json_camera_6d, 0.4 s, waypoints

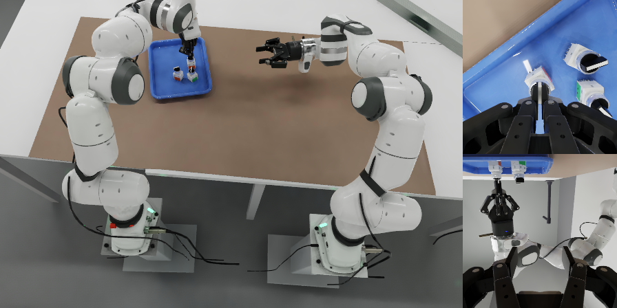R 112 -393 1228, -99 15 -9, 17 89 -42, 60. L -178 -432 1344, -3 43 90, -41 82 -40, 6. Camera 1114, 2 -43 -90
{"right": {"position": [0.112, -0.393, 1.228], "rotation": [-0.015, 0.433, 0.901, 0.170, 0.889, -0.425], "gripper": 0.060}, "left": {"position": [-0.178, -0.432, 1.344], "rotation": [0.910, 0.384, -0.153, -0.413, 0.819, -0.398], "gripper": 0.006}}

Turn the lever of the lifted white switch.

{"right": {"position": [0.112, -0.393, 1.228], "rotation": [-0.014, 0.433, 0.901, 0.170, 0.889, -0.425], "gripper": 0.060}, "left": {"position": [-0.175, -0.436, 1.347], "rotation": [0.910, 0.380, -0.164, -0.414, 0.819, -0.397], "gripper": 0.000}}
